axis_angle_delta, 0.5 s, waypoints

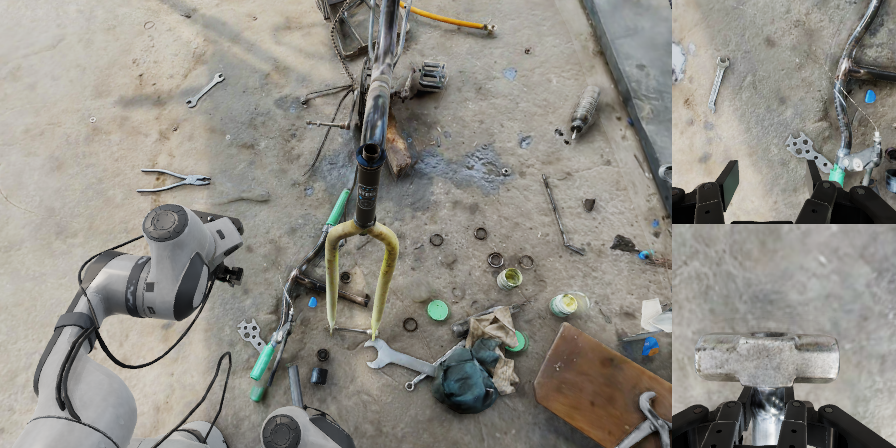R 107 66 46, 2 -2 -100, -36 93 -2, 28. L 379 291 262, 1 0 -100, -4 -100 0, 61. Camera 163 -11 1253, 37 6 -93, 16 -99 0

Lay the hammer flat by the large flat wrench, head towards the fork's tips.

right position: -0.5 0.3 1.0; rotation: 0.58 0.81 0.01 1.6; gripper: 0.0
left position: 0.0 0.0 0.0; gripper: 6.1
